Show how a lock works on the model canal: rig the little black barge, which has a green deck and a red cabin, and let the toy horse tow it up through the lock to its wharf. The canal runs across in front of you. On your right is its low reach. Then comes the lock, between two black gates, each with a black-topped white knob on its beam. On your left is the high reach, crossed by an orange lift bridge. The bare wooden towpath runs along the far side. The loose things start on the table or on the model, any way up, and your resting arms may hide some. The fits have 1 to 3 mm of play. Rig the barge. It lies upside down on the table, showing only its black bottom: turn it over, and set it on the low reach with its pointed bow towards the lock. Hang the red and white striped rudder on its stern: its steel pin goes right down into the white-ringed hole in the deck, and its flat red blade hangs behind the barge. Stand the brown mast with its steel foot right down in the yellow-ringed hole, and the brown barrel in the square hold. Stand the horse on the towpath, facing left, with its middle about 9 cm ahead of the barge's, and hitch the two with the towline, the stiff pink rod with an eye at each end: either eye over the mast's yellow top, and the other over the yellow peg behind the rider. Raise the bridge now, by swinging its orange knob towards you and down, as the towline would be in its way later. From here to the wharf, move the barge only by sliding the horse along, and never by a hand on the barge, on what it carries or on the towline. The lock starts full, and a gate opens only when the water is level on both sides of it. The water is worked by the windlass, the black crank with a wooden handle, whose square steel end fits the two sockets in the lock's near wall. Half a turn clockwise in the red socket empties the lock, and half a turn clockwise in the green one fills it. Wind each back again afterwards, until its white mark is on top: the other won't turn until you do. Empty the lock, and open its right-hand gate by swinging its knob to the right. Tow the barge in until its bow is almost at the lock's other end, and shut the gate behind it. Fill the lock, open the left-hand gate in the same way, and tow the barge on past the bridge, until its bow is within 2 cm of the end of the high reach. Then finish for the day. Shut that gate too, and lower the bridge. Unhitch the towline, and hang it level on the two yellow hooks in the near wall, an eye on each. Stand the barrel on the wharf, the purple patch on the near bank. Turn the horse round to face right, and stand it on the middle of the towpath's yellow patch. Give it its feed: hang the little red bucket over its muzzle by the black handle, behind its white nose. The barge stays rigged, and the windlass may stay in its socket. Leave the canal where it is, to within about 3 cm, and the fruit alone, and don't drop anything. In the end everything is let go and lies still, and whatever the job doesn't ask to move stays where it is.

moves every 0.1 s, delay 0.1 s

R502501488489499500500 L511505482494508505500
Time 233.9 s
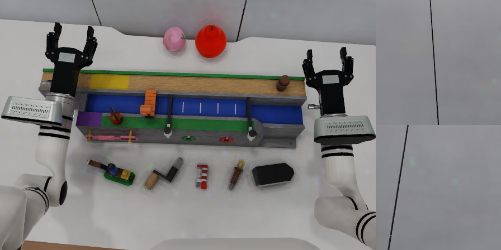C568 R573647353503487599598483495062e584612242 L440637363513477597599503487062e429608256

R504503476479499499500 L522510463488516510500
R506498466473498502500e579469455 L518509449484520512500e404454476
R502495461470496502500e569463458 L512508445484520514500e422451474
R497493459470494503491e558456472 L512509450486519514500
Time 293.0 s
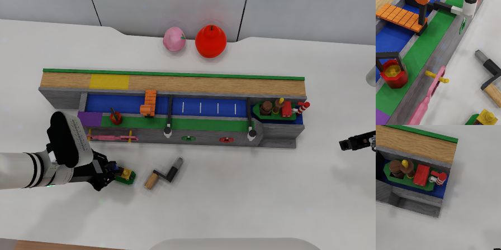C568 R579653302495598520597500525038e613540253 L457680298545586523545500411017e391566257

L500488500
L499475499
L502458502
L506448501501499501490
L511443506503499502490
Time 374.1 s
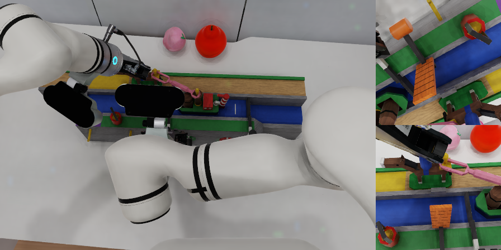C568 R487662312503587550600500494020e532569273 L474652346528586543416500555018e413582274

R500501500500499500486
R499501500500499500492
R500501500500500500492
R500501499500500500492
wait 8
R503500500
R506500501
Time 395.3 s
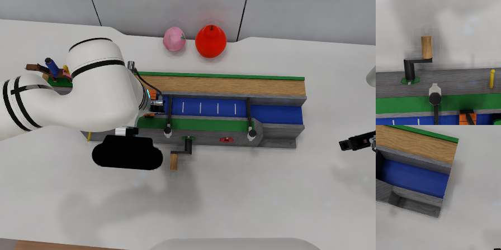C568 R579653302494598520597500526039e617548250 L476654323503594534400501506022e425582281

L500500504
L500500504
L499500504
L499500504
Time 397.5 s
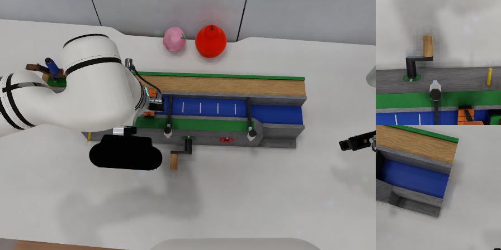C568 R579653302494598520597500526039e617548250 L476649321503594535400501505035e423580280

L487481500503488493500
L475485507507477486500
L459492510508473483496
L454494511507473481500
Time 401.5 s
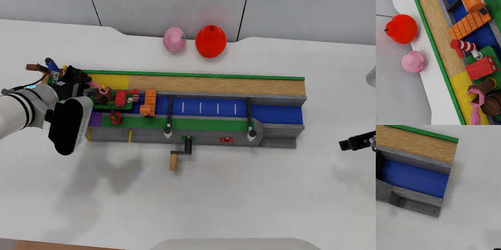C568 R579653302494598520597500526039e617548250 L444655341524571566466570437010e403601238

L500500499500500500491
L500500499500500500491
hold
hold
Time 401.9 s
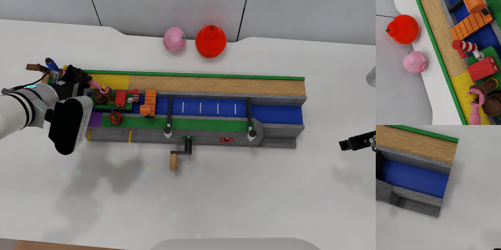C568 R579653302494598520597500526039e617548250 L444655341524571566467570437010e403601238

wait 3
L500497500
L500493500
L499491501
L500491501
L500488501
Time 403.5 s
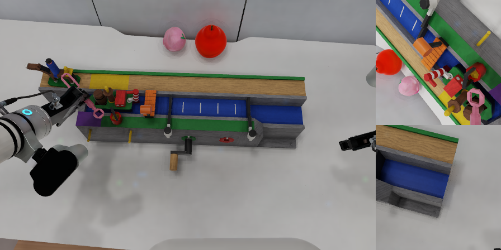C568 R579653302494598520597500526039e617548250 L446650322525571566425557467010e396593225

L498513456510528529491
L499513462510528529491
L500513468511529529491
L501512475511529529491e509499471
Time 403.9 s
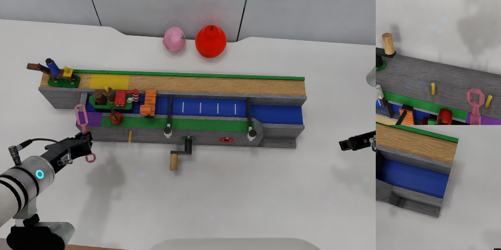C568 R579653302494598520597500526039e617548250 L447656305524570567403520514010e394588211

L502512479510529529491e512503475
L507513485509528528491
L506513491510529529491
L507512499511529528491
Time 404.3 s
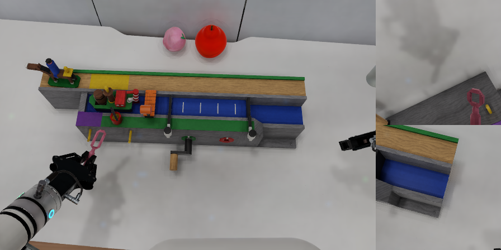C568 R579653302494598520597500526039e617548250 L449661299523570567423471557010e398590203

L508513502510527526491
L509512509509527526491
L509512513509526527491
L509510519509524524491e517522508
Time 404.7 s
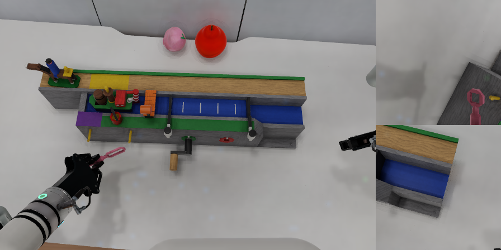C568 R579653302494598520597500526039e617548250 L451667301522570568473438573010e405596201

L510510520507520519491
L508510519505513512491
L506510518503508507491
L503505511502504503491
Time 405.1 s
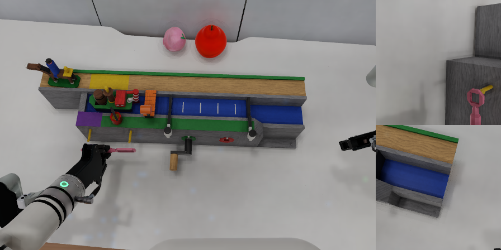C568 R579653302494598520597500526039e617548250 L454672307522570568502430572010e409602205

L503499506e507505500
L501499502e507504497
hold
hold
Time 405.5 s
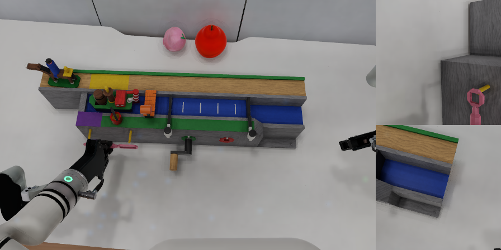C568 R579653302494598520597500526039e617548250 L454672309522569569504429570010e410604206

hold
hold
hold
L499500503
L499500506500501499491
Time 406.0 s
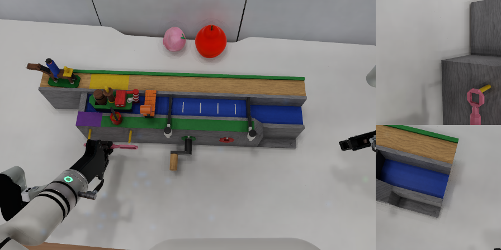C568 R579653302494598520597500526039e617548250 L454672309522569568503429571010e410604207

L499499507
L499499506e508506500
L500500505e513509497
L503502504
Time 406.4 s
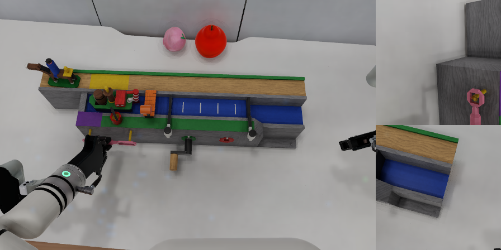C568 R579653302494598520597500526039e617548250 L454672312524569569504429570010e410605208

L501502504
L501502506
L501502505e511507500
L501502504e514508498
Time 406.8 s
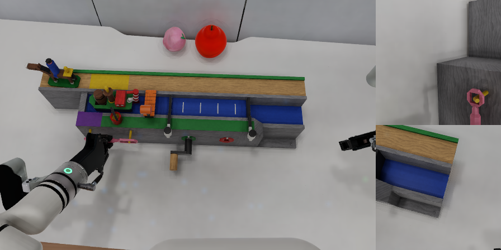C568 R579653302494598520597500526039e617548250 L454673314523569569505429570010e413606208

L503502500
L501502499
hold
hold
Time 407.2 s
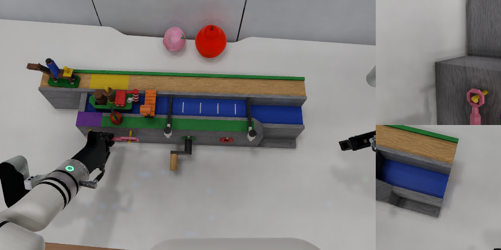C568 R579653302494598520597500526039e617548250 L455673314524569568504429570010e415608208

L499500500499500500514
L499500500499500500509
L500500500500500501505
hold
hold
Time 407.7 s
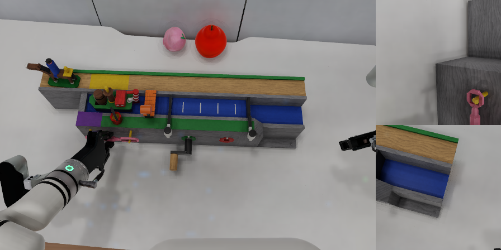C568 R579653302494598520597500526039e617548250 L454673314523569568504429570018e415608208

hold
hold
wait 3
L497493494
L495486487
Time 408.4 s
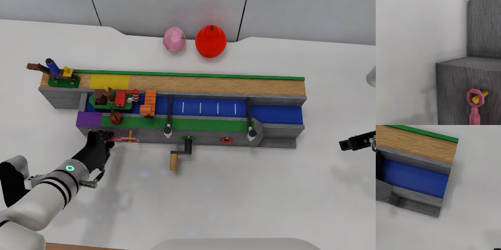C568 R579653302494598520597500526039e617548250 L454672313523569568504429570018e415607206

L493485482
L493486481
L496475500494499499500e492500513
L498464519489499498500e484508553
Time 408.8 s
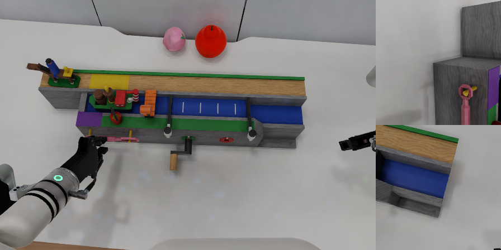C568 R579653302494598520597500526039e617548250 L450665308521573565502433574018e411604210

L509454536487501498500
L511456540484501499500
L511460547482501500511
L509467549479500500511
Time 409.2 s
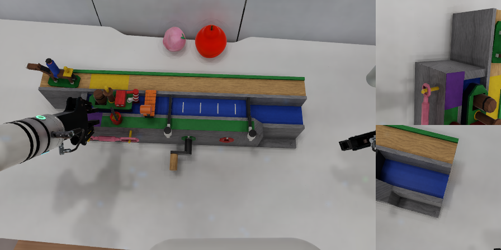C568 R579653302494598520597500526039e617548250 L451650323522586545496454589022e408600243

L508476543478498500515
L508485535477497501510
L506497518476496501506e536450558
L506503505476495501500e542453546
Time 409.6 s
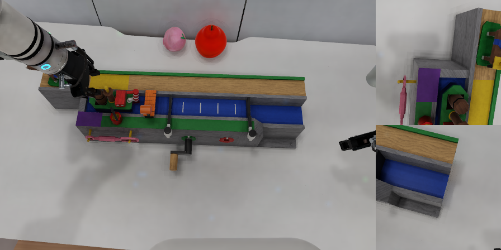C568 R579653302494598520597500526039e617548250 L452647334519597512491489599037e417583275

L504500503487497501500
L507493505
L504497501
hold
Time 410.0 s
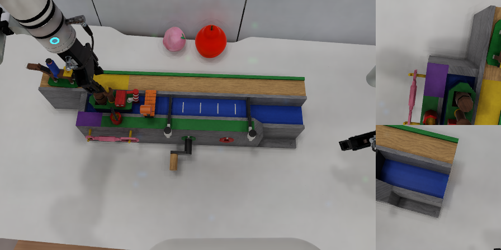C568 R579653302494598520597500526039e617548250 L453647335518598502489501599037e425574284

hold
hold
hold
L495507500500499500500
L490515499500497500500
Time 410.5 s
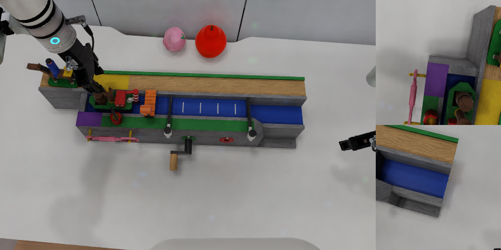C568 R579653302494598520597500526039e617548250 L453648335518598502489500599037e424575283

L487520497500496500500
L487520497500497500500
L494520499
L501521500
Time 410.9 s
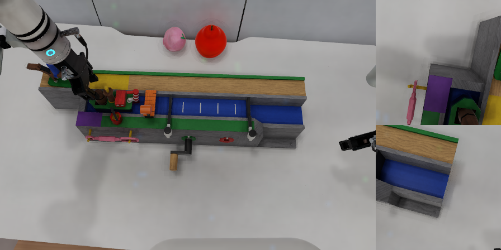C568 R579653302494598520597500526039e617548250 L448655335518598502484500599037e423578281

L504518500
L503516500
L502512500
L502509500
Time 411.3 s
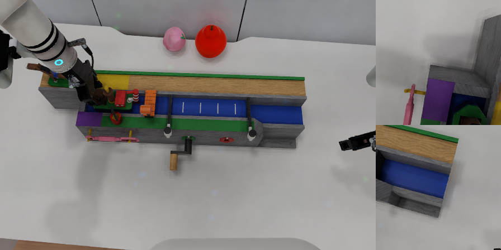C568 R579653302494598520597500526039e617548250 L450662335518598502484500599037e424581281

L500504500
hold
hold
hold
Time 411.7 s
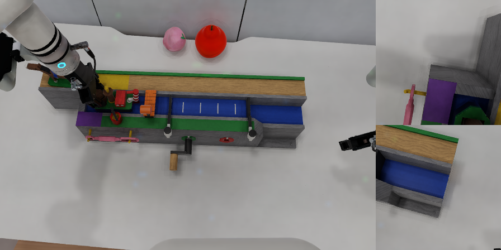C568 R579653302494598520597500526039e617548250 L450663334518598502485501599037e424581281

L500501501500500501475
L500500501500500501475
L501500501500500500485
L501500501500500500490
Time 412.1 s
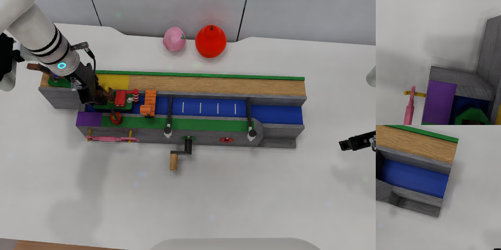C568 R579653302494598520597500526039e617548250 L449663334517598502484501599023e425581281

L501500501500500500490
L501499500500500500490
hold
hold
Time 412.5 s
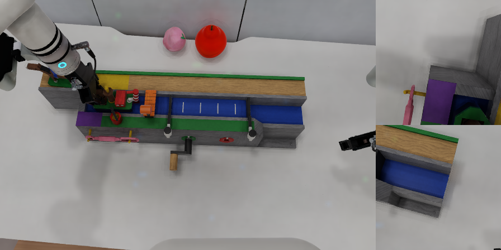C568 R579653302494598520597500526039e617548250 L450663335517598502484500599023e425581281

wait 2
L499497500
L499493500
L500490501
L501489501
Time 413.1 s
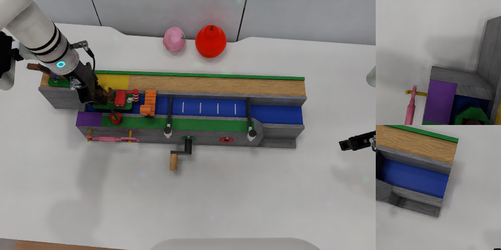C568 R579653302494598520597500526039e617548250 L449661334517599502484501599023e424581281

L500487501
L500486501
L494486491501498500490
L489487479501497500490
